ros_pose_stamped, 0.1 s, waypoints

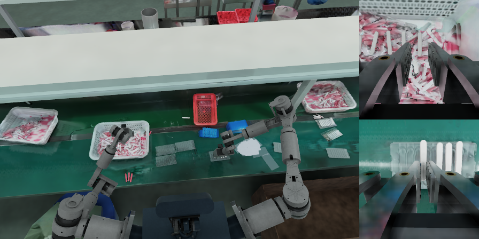R 424 -255 32, 33 1 -94, 4 -100 1, 7. L 569 295 115, 43 0 -90, 0 -100 0, 21. Camera -144 17 1295, 56 -4 -83, -8 -100 -1
right_pose: {position: {x: 0.4236, y: -0.2549, z: 0.0316}, orientation: {x: -0.986, y: -0.019, z: -0.167, w: 0.000}}
right_gripper: {position: 0.0066}
left_pose: {position: {x: 0.5691, y: 0.2952, z: 0.1154}, orientation: {x: 0.976, y: 0.002, z: 0.219, w: 0.001}}
left_gripper: {position: 0.0208}

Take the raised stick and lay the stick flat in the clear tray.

right_pose: {position: {x: 0.4227, y: -0.2551, z: 0.0298}, orientation: {x: -0.986, y: -0.021, z: -0.166, w: 0.000}}
right_gripper: {position: 0.0027}
left_pose: {position: {x: 0.5725, y: 0.2943, z: 0.1044}, orientation: {x: 0.975, y: 0.002, z: 0.220, w: 0.003}}
left_gripper: {position: 0.0220}
